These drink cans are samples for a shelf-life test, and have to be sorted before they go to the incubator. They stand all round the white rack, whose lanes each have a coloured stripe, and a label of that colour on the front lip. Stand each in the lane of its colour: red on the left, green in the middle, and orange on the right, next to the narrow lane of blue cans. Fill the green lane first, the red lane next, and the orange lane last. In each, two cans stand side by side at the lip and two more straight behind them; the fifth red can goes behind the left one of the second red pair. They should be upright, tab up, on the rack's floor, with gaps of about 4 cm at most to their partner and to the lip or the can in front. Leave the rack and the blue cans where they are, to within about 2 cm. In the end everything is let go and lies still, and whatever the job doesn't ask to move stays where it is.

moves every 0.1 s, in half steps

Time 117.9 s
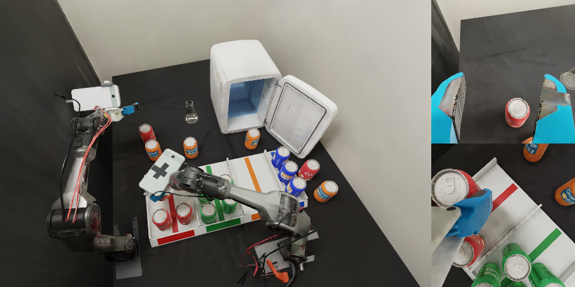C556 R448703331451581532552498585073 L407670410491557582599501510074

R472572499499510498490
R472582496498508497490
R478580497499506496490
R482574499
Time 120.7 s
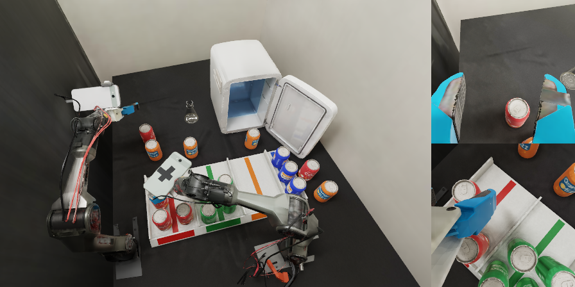C556 R451701329451579536560500580088 L407670410491557582599501510074

R498506501
R496496501
R494490502
R496490501
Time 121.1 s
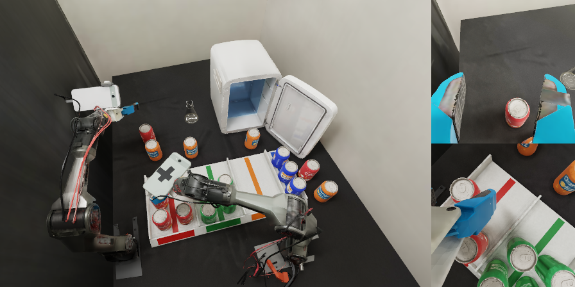C556 R451702330451579536560500580088 L407670410491557582599501510074

R497494500
hold
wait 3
R504500505
R514500522498504501500
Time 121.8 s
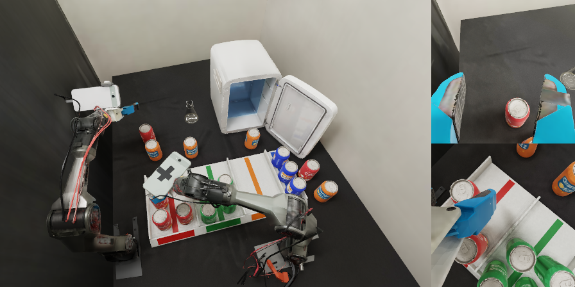C556 R451701330451579537560499580088 L407670410491557582599501510074

R531500547500508500500
R553498578500514500500
R576494601498520501500
R595490616500524503500
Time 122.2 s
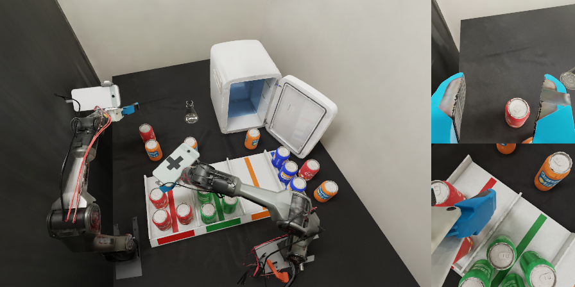C556 R460702343456580541567498574088 L407670410491557582599501510074

R615488626500528503500
R637488631500532503500
R657490631500536503500
R678490625501538504500
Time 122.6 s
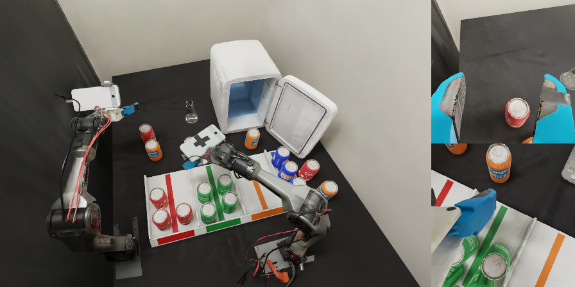C556 R484701366466580549581498559088 L407670410491557582599501510074

R695492615501540504500
R708492602501542504500
R717492585501544504500
R724494564504544505500
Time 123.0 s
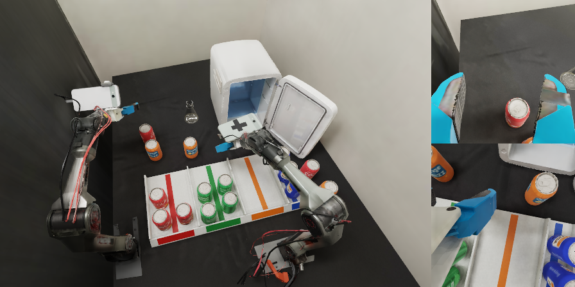C556 R521701383480580556593498536088 L407670410491557582599501510074

R727496542504546505500
R724498521505546504500
R716500502506546505500
R705500483506546505500
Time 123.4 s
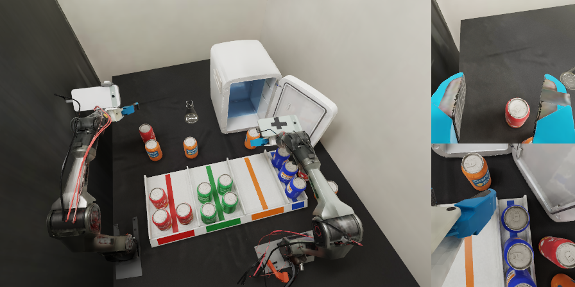C556 R560701387496579561600499509088 L407670410491557582599501510074

R694502469508546504500
R677502457507544502500
R662504448508540501500
R643504443508538501500
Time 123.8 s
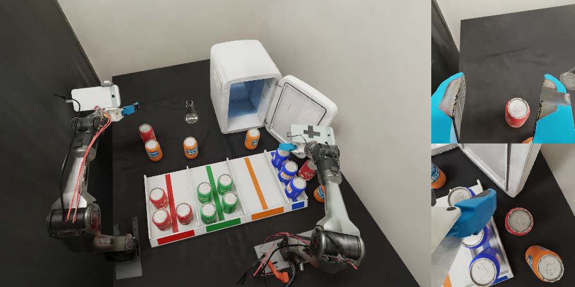C556 R590702379511578562599499483088 L407670410491557582599501510074

R623506440508536501500
R603504443507532499500
R585504447507528499500
R567502456507522499500
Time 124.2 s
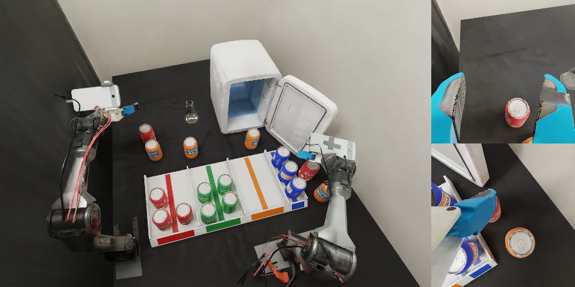C556 R608704369523577560594499465088 L407670410491557582599501510074

R548500468506516501500
R528498481506510501500
R514498492506506501500
R503498498
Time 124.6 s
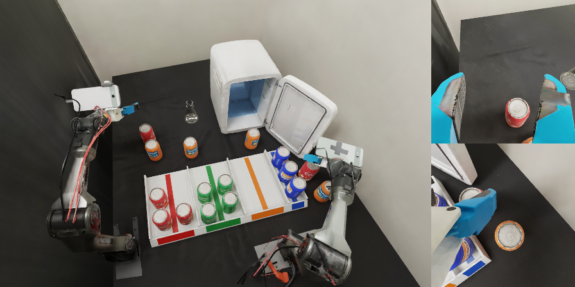C556 R613704366526576559592499460088 L407670410491557582599501510074

hold
hold
hold
hold
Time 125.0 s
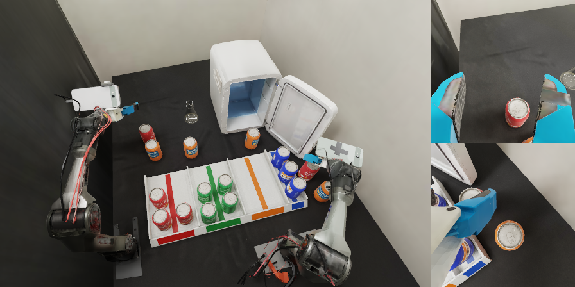C556 R612704366527576560592499460088 L407670410491557582599501510074

hold
hold
hold
hold
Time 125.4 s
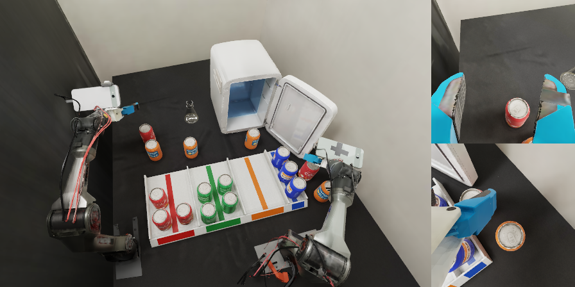C556 R612704366527575561591500460088 L407670410491557582599501510074

hold
R501528502492500503500
R502556506486500505500
R503572508482500506500
R505580506479498506500
R505576506479498506500
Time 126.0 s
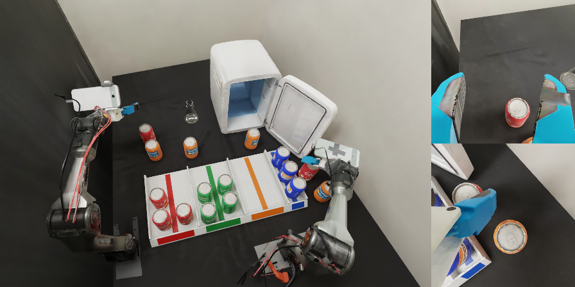C556 R613713367524580555591501459088 L407670410491557582599501510074

R505574506481498505500
R503566508484498505500
R503556508485498504500
R502544506487498503500
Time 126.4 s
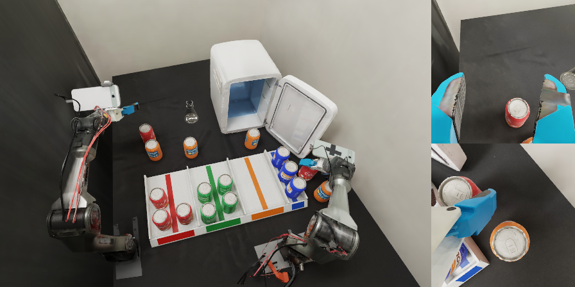C556 R614723367521585548591500459088 L407670410491557582599501510074

R501536507490498503500
R501524507493498501500
R502514509
R502508509497498500460
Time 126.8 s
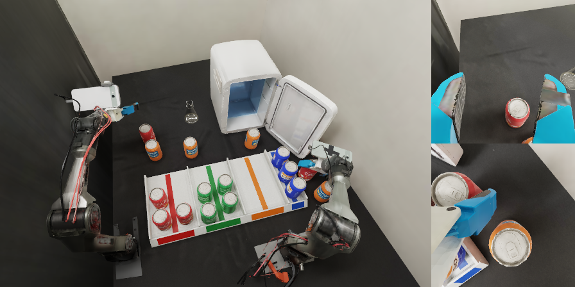C556 R614726368520587546591500459081 L407670410491557582599501510074

R502506506497498500460
R501504504496498498467
R501504504497498500471
R505472514502498496471
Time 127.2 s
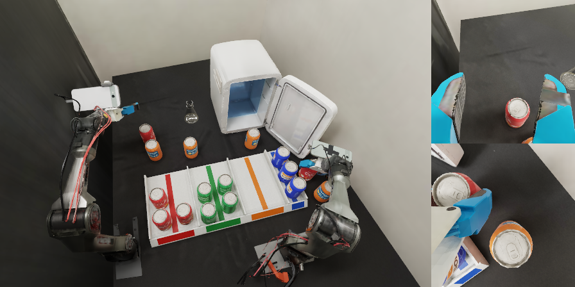C556 R614726368520587545591500459071 L407670410491557582599501510074

R510440525508498494471
R505404526509496493490
R503372533515494491490
R495352532517490489490
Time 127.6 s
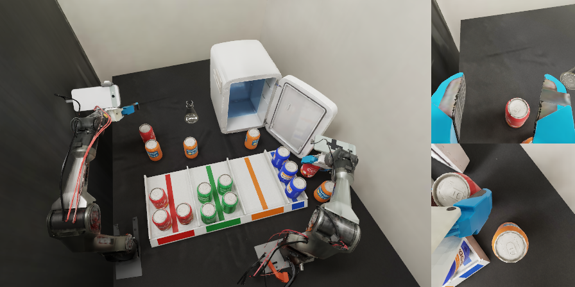C556 R614716370520586546592500461071 L407670410491557582599501510074

R485346529516488488490
R470354526514484489490
R460362523511482489490
R447382523511482491490
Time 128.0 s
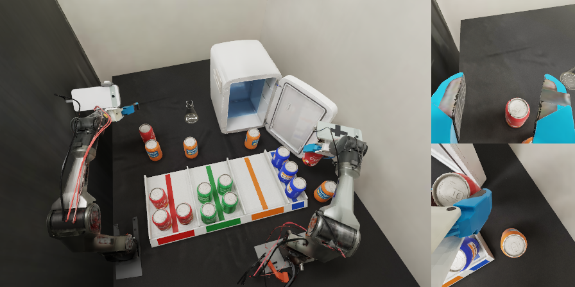C556 R609697374518584551595498470071 L407670410491557582599501510074

R437398523511480494490
R456428519511488494490
R479450512509494495490
R496464511509500495490
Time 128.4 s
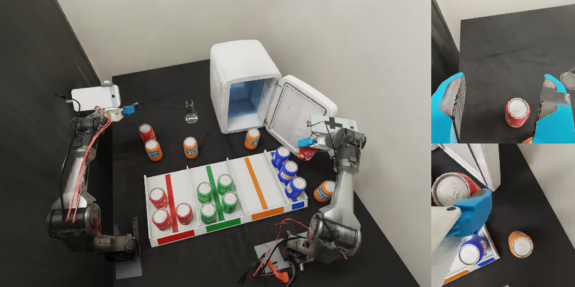C556 R601691375514584553597498477071 L407670410491557582599501510074

R505464509509502495490
R506462511511500494490
R505462514512500496490
R504468512509500495490
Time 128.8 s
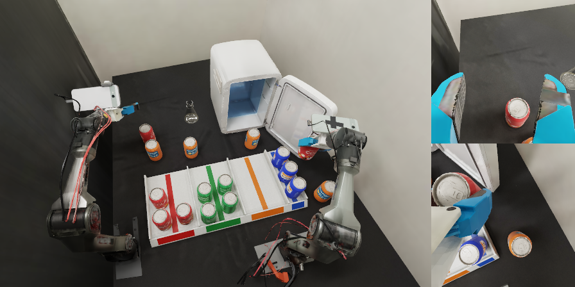C556 R602689375515583554597497477071 L407670410491557582599501510074

R502476509508500497490
R502486506
R501494504
hold
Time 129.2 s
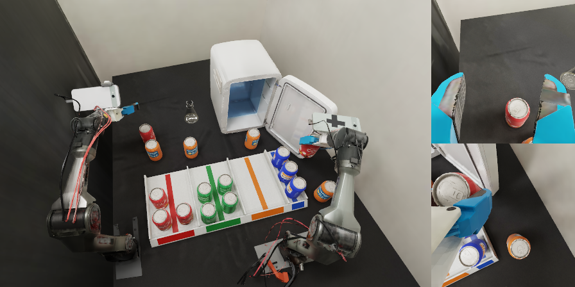C556 R602686376517581556597496477071 L407670410491557582599501510074

hold
hold
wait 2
R473500498498494501490
R445498494498490501490
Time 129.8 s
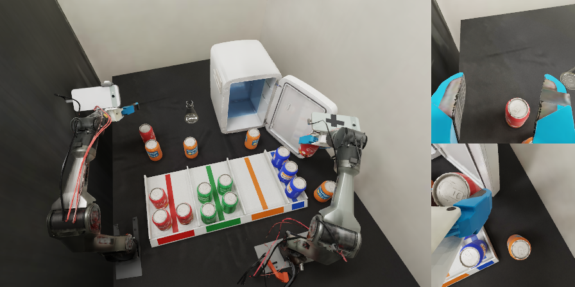C556 R600686377516581557597496478071 L407670410491557582599501510074

R421500493498484501490
R411506490495482504490
R412514487494482505490
R412518485492484503490
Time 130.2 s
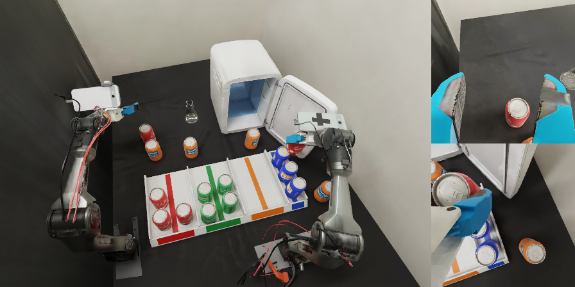C556 R586685377509581559599497489071 L407670410491557582599501510074

R412520485492484503490
R415518485494482502490
R416520487491482502490
R416522487491482502490
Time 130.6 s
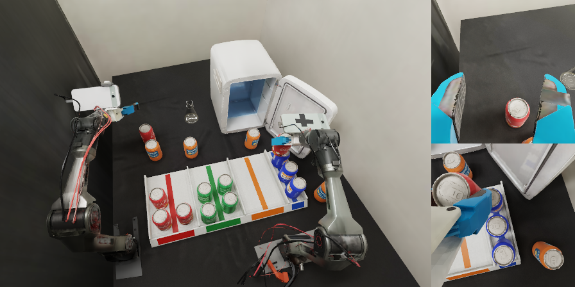C556 R571686376501581558600498500071 L407670410491557582599501510074

R420524488490482500490
R420526491490482500490
R418530492489482499490
R419528494490482497490
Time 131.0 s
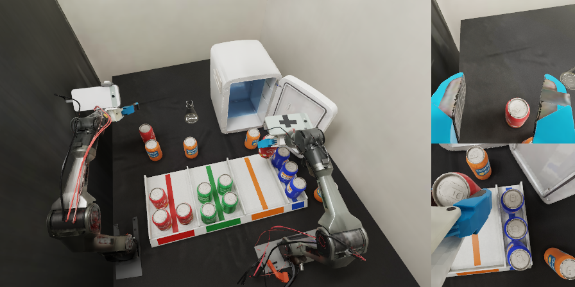C556 R556688375495583556599499511071 L407670410491557582599501510074

R419524494492482499490
R419524494493482498490
R418522495493482498490
R418522495493484498490
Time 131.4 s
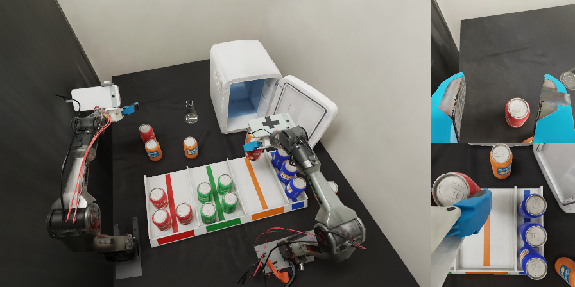C556 R542691374489584552597499522071 L407670410491557582599501510074

R418520498496484498490
R418522498496484498490
R447518500498488497490
R447516500498488497490
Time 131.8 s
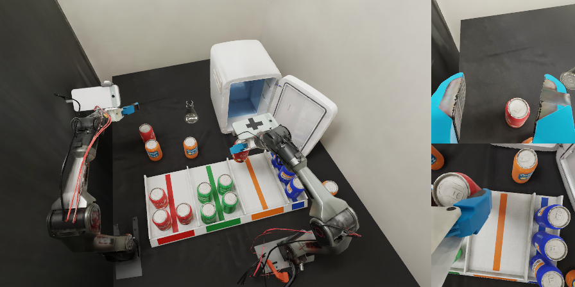C556 R529693373484585550595499532071 L407670410491557582599501510074

R438516498499488498490
R425518498499486498490
R443516498499488498490
R444518496499488498490
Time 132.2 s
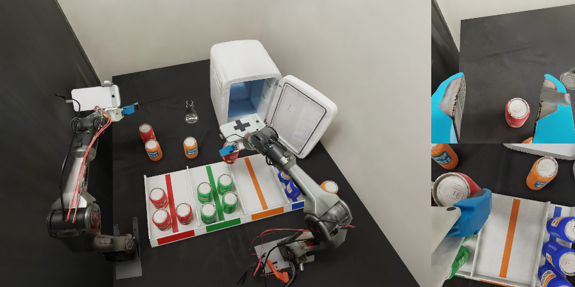C556 R517695372480585549592499539071 L407670410491557582599501510074

R438518492499488498490
R426520489499486498490
R417522484499484498490
R417522481499482498490
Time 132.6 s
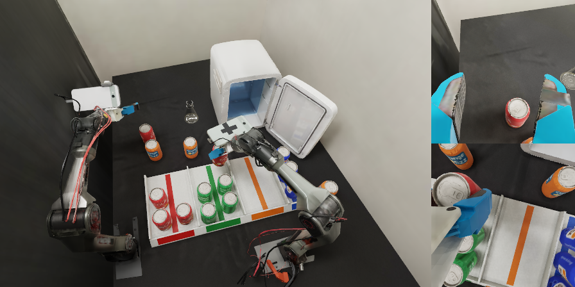C556 R505698369476585547588500547071 L407670410491557582599501510074

R418522480500484497490
R420522476500484497490
R422522472500484497490
R424522470500484497490
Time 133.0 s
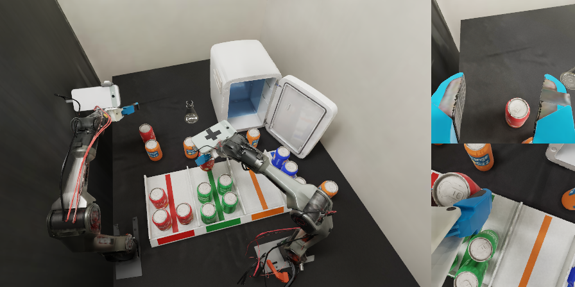C556 R491701364471585544583499556071 L407670410491557582599501510074

R426524466502484499490
R429524464502484499490
R431524460502484499490
R439528451499486498490
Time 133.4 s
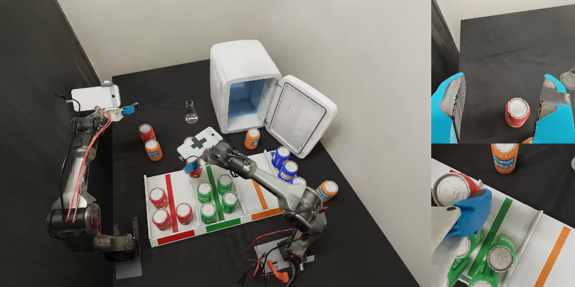C556 R479704357467585541577499564071 L407670410491557582599501510074

R447532445498486497490
R453536440499486496490
R474530460499490496490
R480538458498490494490
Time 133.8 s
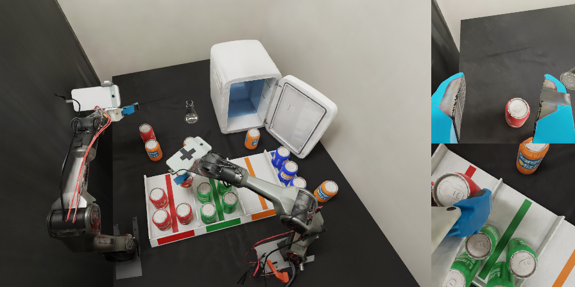C556 R470707348463585538572500570071 L407670410491557582599501510074

R482546451497490492490
R476554440497488492490
R479568440497488492490 L506522501494502499500
R484576449497488492490 L510544503487502500500
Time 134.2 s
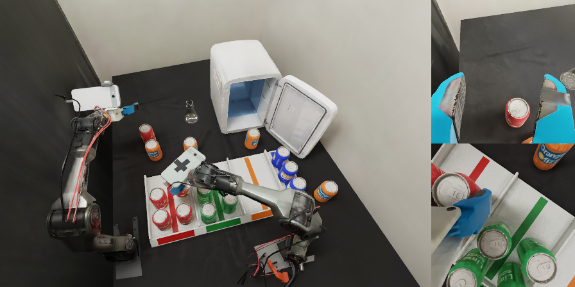C556 R465714338462586534567500575071 L407670411491557582600501510074

R495572471499494493490 L514562502480504498500
R504562492499498493490 L520576500475504497500
R513552500499500493490 L522576496475506497500
R518544501498500491490 L525572496475506497500
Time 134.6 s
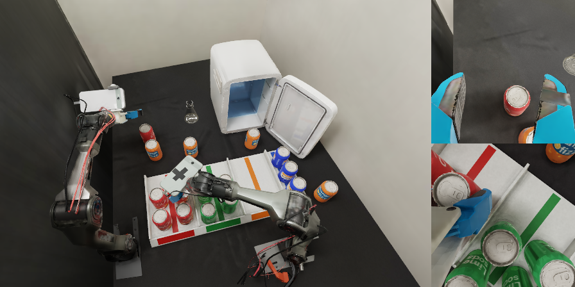C556 R465722335462587533565499576071 L408682411493567574600502508074

R524540499497502490514 L525570496475506497500
R532538498496502488510 L529570495476506496500
R535532496499502488507 L528572494476506496500
R542528493497502487500 L529572492476506496500
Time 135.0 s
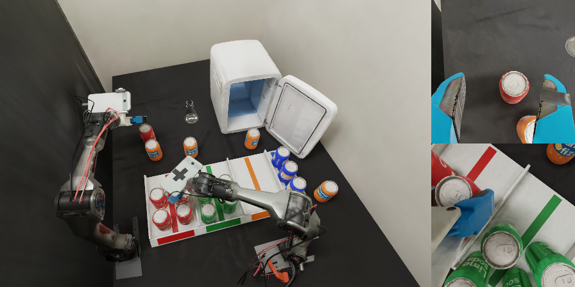C556 R464722335461586534565500576080 L411693410495575566600502505074

R539512492500502490500 L529572492476504496500
R531496491502502496500 L529570492474506495500
R528476491503502498500 L527568492476506496500
R525466490502502496500 L525562490478504497500
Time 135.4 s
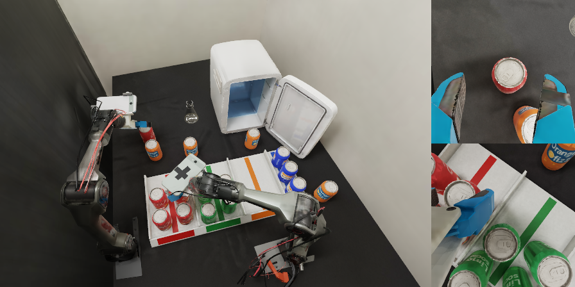C556 R464714335457582536565501576080 L413703410497583556600501503074

R527472492501502494500 L524550492482504496500
R528480494498502491508 L519530492488504497500
R529490495497502490508 L512514493493502498500
R528498494496502485505 L512506493
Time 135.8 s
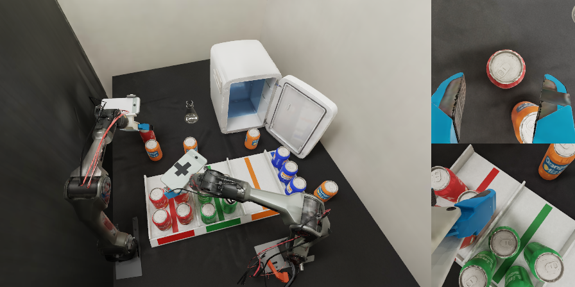C556 R463705336453580538566502575088 L414708409498586552600501502074

R528506494496500485500 L512504493
R528514491495500486500 L512504493
R527522489493500485500 L511504494
R526524488493500485500 L511504494
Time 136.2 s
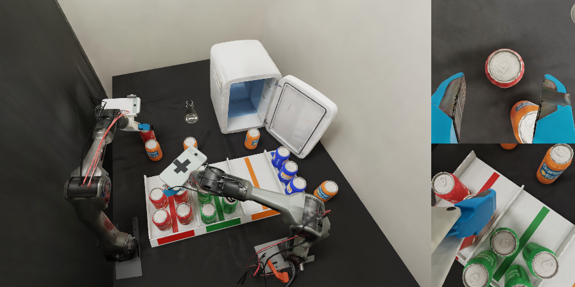C556 R463700336453579539566502575088 L415708409499586551600501502074

R524522489493500485500 L508502497
R525526490493500485500 L504502499
R527530489493500485500
R527538489492500483500
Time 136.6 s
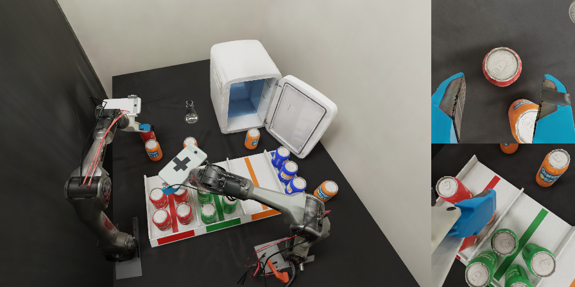C556 R462696336452579539565502576088 L416708409499586551600500501074

R527542489492500483500
R524544489492500483500
R524548489492500483500
R524548489492502483500
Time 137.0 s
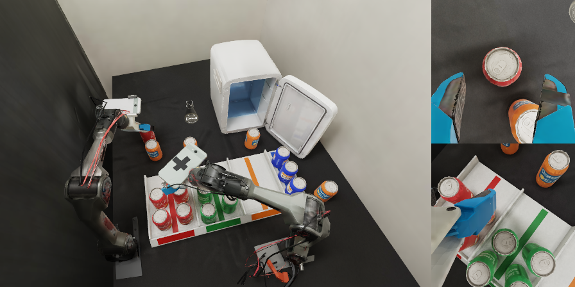C556 R463696336452579539565502576088 L416708409499586550600500501074

R524550489492502483500
R521544491495500486500
R515530493495500491500
R509518495
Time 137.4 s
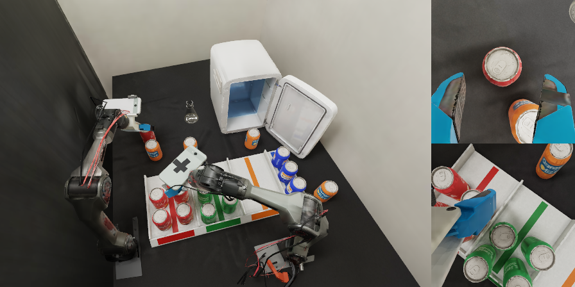C556 R465700334457582537565500576088 L416708409499586550600500501074

R506510498
R503506500
hold
hold
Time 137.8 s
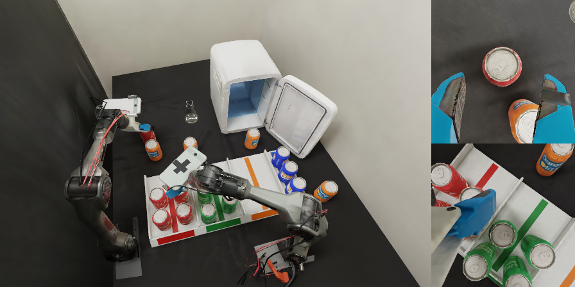C556 R466702334458583536565500576088 L416708409499586550600500501074

hold
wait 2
R517488515506496508500 L499516516
R535478526510494513500 L502534532503500498500
R548464539516492518500 L501552540
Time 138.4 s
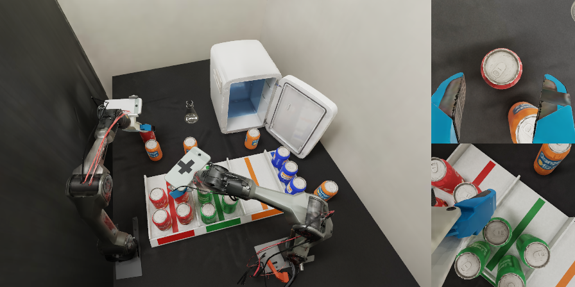C556 R470703336456582537563499577088 L416712411500586550600499501074

R549448543520492525500 L500558543
R546442543524492527500 L497558535
R546444540524494527500 L496554531
R548446539524496527500 L497542525
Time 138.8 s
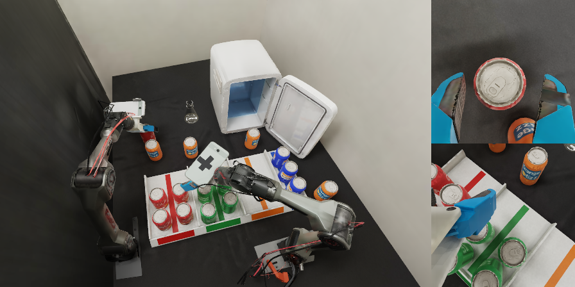C556 R479697342445572543560498580088 L416721417500586551600499501074

R549446538526496528500 L498532520
R530456525519498521500 L497520515
R509464515513498513500 L497514512
R499472508506500508500 L499508508503498500460
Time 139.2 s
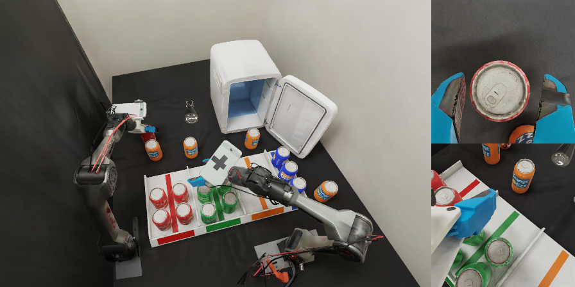C556 R484694346439564547559497581088 L416725419500586551600499501067

R498476507505500506500 L498502507503498500460
R499478506503502508500 L498500504501500502469
R499478506503502508500 L498500504501500502471
R499482506 L496472505506500501471
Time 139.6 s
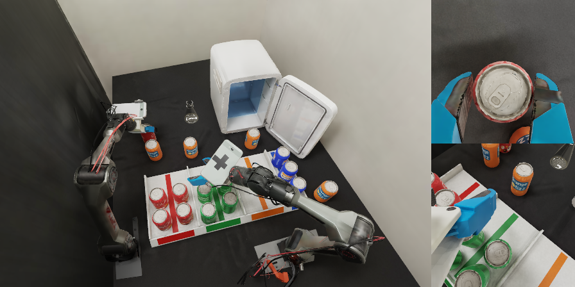C556 R484692346438562548559497581088 L416725419500586551600499501058

R500490503 L495450509508498501471
R500496500 L493436511511498501490
L493434513511498501490
L485432507512498503490
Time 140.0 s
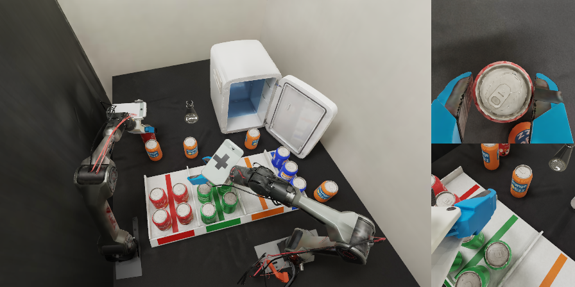C556 R484691346437561548559497580088 L416725417500587549600499501058

L481426502512498503490
L476428498512498503490
L476430498512498503490
L476434501514498505490
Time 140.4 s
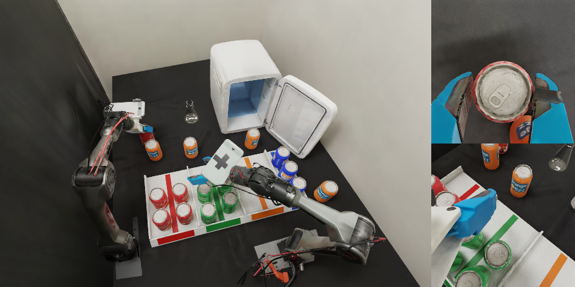C556 R484691346437561548559497580088 L415721415500587548600499502058

L477440500512498503490
L479444499512498503490
L479446496511498504490
L480448498511498504490
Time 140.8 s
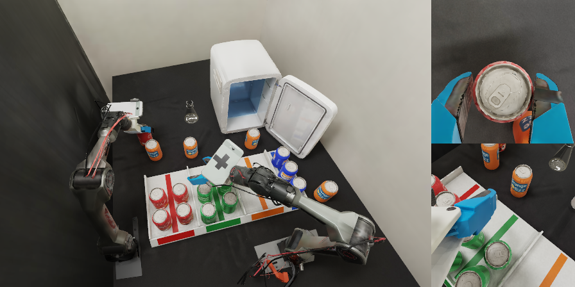C556 R484691346437561548559497580088 L414719413499588548600499502058

L484448502512500503490
L485450507512500503490
L486452511512500503490
L487452513514498502490
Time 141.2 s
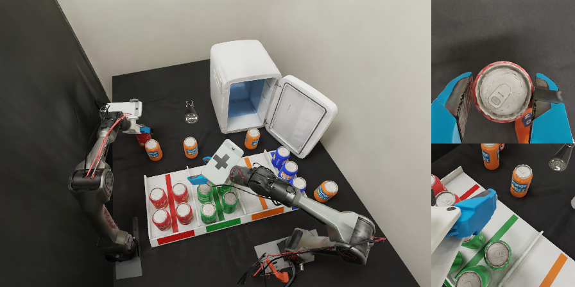C556 R484691346437561548559497580088 L413719412499588548600500501058

L490452513513498500490
L490452513513498500490
L491458515511498501490
L495468514508500501490
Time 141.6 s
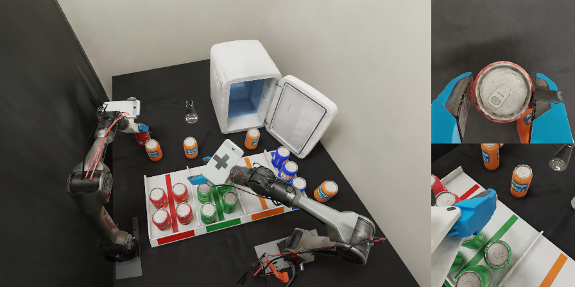C556 R484691346437561548559497580088 L412715413498586551600500502058

L499480511506500501490
L499488508
L501494504
hold
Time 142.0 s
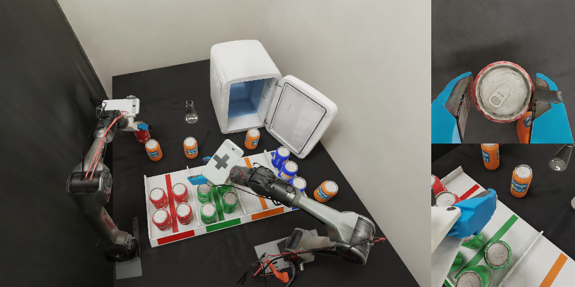C556 R484691346437561548559497580088 L412713414498585552600501502058

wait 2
R502498476499494498500 L487494477
R506494452499490498500 L475490451498498501490
R509494437499488498500 L466488430495498504490
R509498430498486497500 L463492420494498505490
